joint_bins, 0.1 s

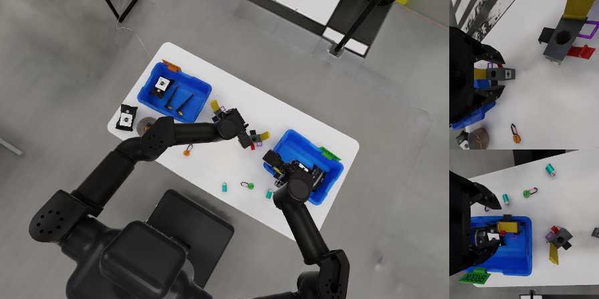R joints 108 -127 -94 -104 -1 56 63, 488 -268 130, 12 -1 -99, 99 -10 12, 84. L joints -79 1 -110 -46 -9 30 -72, 573 96 73, 14 31 -94, -91 41 0, 62. Camera 292 -82 1152, 15 9 -98, 52 -85 0

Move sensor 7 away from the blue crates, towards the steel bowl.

128 128 128 128 128 128 128 207 132 128 134 131 121 126 127 151
